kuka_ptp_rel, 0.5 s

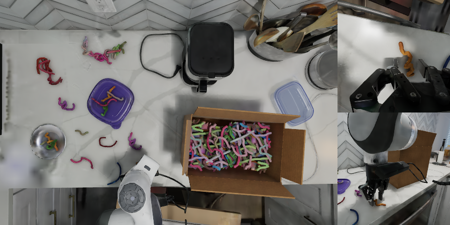R joints 13 -20 20 -155 11 137 4, 332 207 19, -1 0 -100, -33 94 0, 44. Camera 542 154 967, 3 -2 -100, 15 -99 3

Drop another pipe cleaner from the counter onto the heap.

PTP_REL {A1 0.28, A2 0.08, A3 -0.17, A4 -0.02, A5 -0.11, A6 0.08, A7 0.17}
